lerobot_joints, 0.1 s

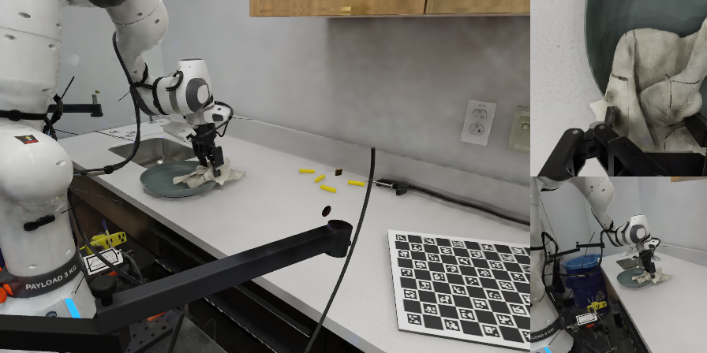R joints 3 15 17 -129 -14 149 39, 538 187 47, 12 -2 -99, 14 99 0, 75. Camera -133 -690 484, 67 64 -38, 69 -72 0
{"j1.pos": 2.8, "j2.pos": 15.4, "j3.pos": 16.6, "j4.pos": -128.6, "j5.pos": -14.4, "j6.pos": 148.8, "j7.pos": 38.8, "grip.pos": 85}

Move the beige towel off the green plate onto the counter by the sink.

{"j1.pos": 2.8, "j2.pos": 15.9, "j3.pos": 16.6, "j4.pos": -128.1, "j5.pos": -14.1, "j6.pos": 148.2, "j7.pos": 38.5, "grip.pos": 39}
